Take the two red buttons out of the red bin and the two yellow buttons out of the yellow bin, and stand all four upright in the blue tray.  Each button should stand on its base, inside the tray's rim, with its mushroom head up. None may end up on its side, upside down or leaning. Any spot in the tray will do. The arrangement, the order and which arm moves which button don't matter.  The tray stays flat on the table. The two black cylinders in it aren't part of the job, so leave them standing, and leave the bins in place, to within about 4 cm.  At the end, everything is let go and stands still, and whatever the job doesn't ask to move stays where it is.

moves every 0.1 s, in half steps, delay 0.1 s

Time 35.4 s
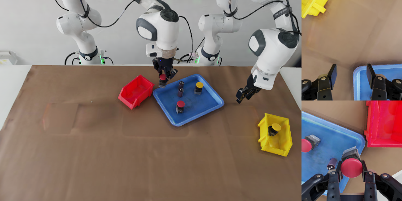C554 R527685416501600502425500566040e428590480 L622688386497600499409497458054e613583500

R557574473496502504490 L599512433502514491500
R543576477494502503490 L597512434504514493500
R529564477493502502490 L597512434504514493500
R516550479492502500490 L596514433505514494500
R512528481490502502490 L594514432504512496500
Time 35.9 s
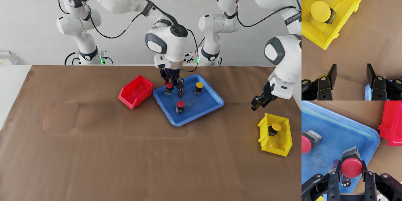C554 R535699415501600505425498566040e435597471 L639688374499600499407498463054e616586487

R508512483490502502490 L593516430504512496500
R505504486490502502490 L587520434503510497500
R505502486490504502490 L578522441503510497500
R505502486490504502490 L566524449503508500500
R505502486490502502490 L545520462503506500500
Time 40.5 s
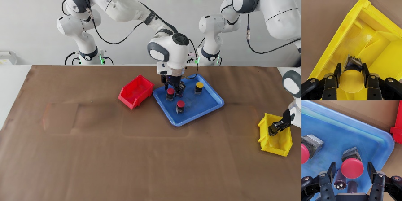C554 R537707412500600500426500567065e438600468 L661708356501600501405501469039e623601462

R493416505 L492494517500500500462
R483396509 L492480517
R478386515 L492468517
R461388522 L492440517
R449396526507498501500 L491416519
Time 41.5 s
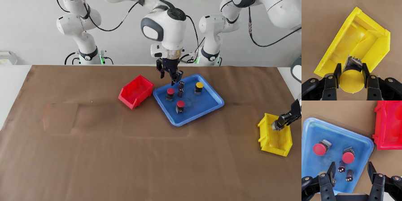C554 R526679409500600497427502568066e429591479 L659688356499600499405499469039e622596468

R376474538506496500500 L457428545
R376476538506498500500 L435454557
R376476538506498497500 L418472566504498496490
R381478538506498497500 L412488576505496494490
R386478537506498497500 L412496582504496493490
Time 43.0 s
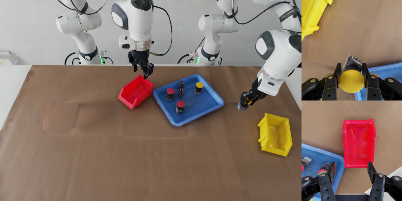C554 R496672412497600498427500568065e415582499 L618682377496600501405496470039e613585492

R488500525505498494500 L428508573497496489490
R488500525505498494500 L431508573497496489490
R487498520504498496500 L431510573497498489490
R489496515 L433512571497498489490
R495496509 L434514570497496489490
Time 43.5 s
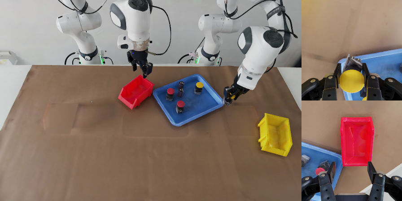C554 R495673414499600500426499568065e415582500 L601685387496600502405497470039e610583501

R500498506 L434518570495496490490
L437522567495496490490
L437524567497496492490
L443530562495496493490
L452530556495496493490
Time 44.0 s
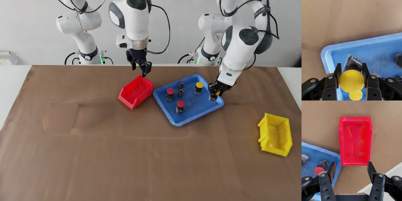C554 R494672415500600500426500567065e414582501 L587690396498600502405499470039e609583505

L461530549495496493490
L478518539497496494490
L487516532496496496490
L494516524496496496490
L495518523496496496490
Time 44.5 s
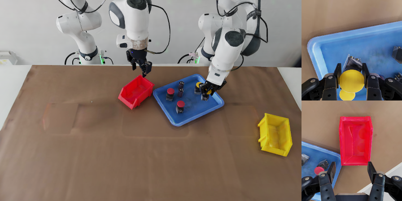C554 R494672415500600500426500567065e414582502 L581695399499600502404499471039e608583506

L494520524496496496490
L493518523496496496490
L492514520496496496490
L495514517497496497490
L497514516498496496490
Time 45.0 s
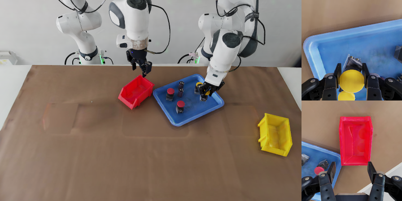C554 R494672415500600500426500567065e414582502 L580698401499600501404499471039e608583506

L498516514498496496490
L496514513498496496490
L496512513498496496490
L498508511498496496490
L498506511497496497490
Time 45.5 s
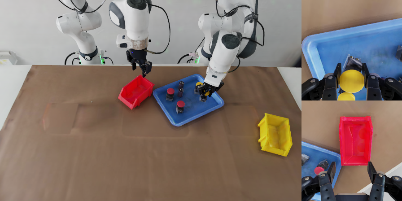C554 R494672415500600500426500567065e414582502 L580700401499600502404499471039e608583505

L498504511497496497490
L498504511497496497490
L498504511498496496490
L498504511498496496490
L496504513498496496490
L496504513498496496490
L498504511498496496490
L498504511498496496490
L498504511498496496490
L498504511498496496490
L498504511498496496490
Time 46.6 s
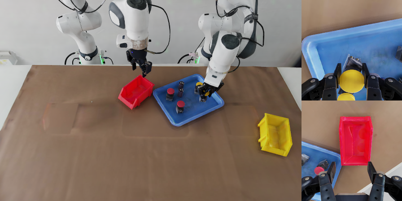C554 R494672415500600500426500567065e414582502 L580700401499600501405499470039e608583505

L498502511
L502500510
L506498505
L509496502
L509494502
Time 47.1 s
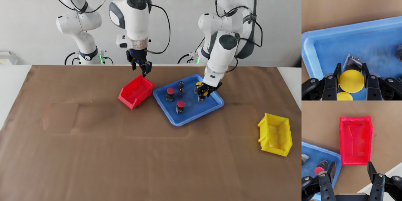C554 R494672415500600500426500567065e414582502 L579701402499600501405500469039e608583505

L509494502
L509494502
L509494502
L509494502
L509494502
L507494504
L504494504
L504496504
L503496503
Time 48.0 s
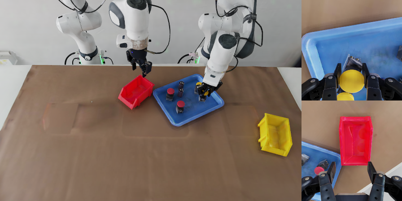C554 R494672415500600500426500567065e414582502 L580701402500600501405501469039e608583506

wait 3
L501506501
L501516499
L500526497
L498532496
L498536496
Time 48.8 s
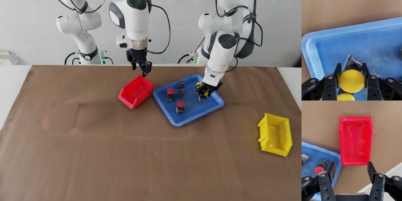C554 R494672415500600500426500567065e414582502 L580702403501600500405501469039e608583506

L498538493
L497534492
L495530490
L495524490503500500528
L495518490501500501528
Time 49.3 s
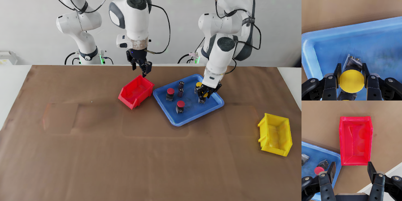C554 R494672415500600500426500567065e414582502 L581706403501600500405501469039e607583505

L495512490501500501528
L497506492501500501522
L495492493503500500509
L495478493
L495450493
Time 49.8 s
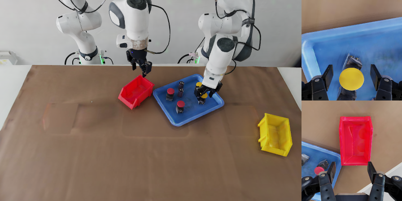C554 R494672415500600500426500567065e414582502 L580706402501600499405500469067e607583505

L496424496
L501404499
L506394497
L517396491
L528402485
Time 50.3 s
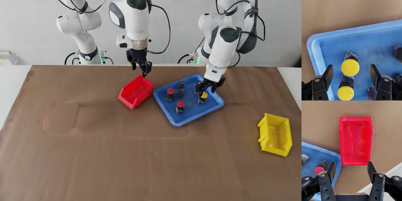C554 R494672415500600500426500567065e414582502 L580691401501600498405500469067e608582510

L543414474
L554424465507502501500
L563436457507504501500
L567446456507506501500
L553464462507506501500
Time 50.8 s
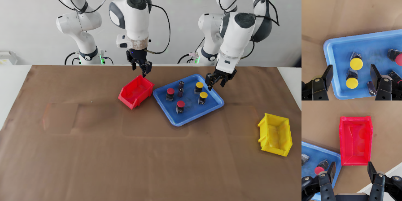C554 R495672415500600500426500567065e414582502 L589676396501600497406500466067e610582514

L537480471507506501500
L524492476508506500500
L516498479508506500500
L513502482508506500500
L512504484508506500500
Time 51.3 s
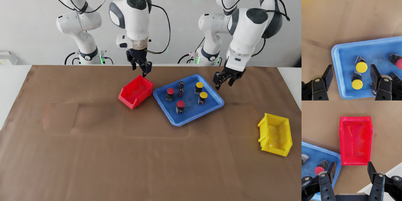C554 R495672415500600500426500567065e414582502 L593672393501600496406500466067e610582513

L509506487510506501500
L508506488510506501500
L508506488509506502500
L508504488507506501500
L508504488507506501500
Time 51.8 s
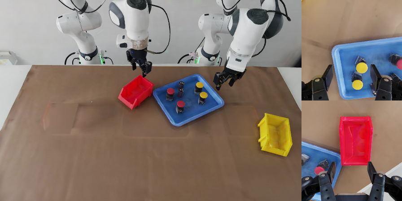C554 R495672415500600500426500567065e414582502 L594672393501600497406500466067e610582512

L508504488507508501500
L508504488507508501500
L508504488507506501500
L508504488507506501500
L508504488507506501500
L508504488507506501500
L508504488507506501500
L508504488507506501500
L507504490507506501500
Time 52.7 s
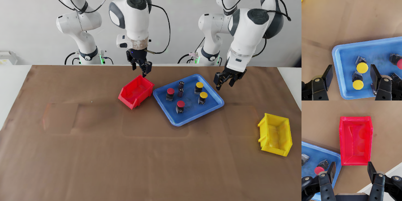C554 R495672415500600500426500567065e414582501 L594672393501600498405500467067e610582512

L502504491506504503500
L497504494
L496502499
L494500500
L494500503
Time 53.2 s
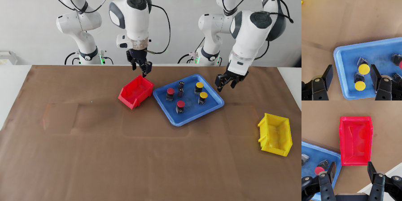C554 R495672415500600500426500567065e414582501 L595673391501600500405501469067e610582509

L494498503
L494500503
L494500503
L494500503
L494500503
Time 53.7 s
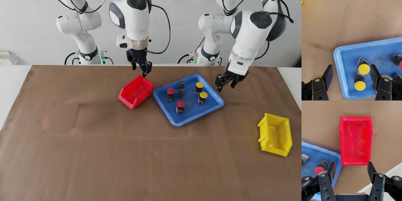C554 R495672415500600500426500567065e414582501 L595673391501600500405501469067e610582509

L494500503
L494500503
L494500503
L494500500
L494498500
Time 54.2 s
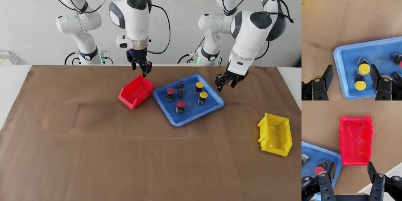C554 R495672415500600500426500567065e414582501 L595673392501600500405501469067e610582509

L494498500
L494500500
L494500500
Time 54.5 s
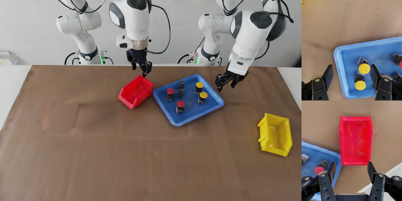C554 R495672415500600500426500567065e414582501 L595673392501600500405501469067e610582509

L494500500
done
